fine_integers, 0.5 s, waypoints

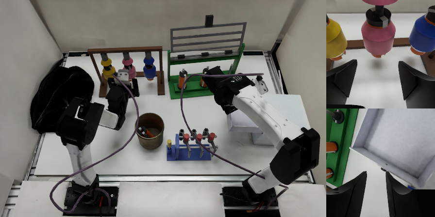R 307 -233 199, 45 -51 -73, -88 -40 -26, 32. L 487 194 105, 99 -7 -8, -7 -100 1, 73. Camera -178 14 954, 52 1 -85, 0 -100 -2
30746,-23290,19921,22562,-16210,10694,3170,48711,19363,10492,22749,-656,20912,7325

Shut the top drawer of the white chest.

30361,-24490,20567,22406,-15622,11019,3176,48713,19366,10505,22734,-654,20925,7340
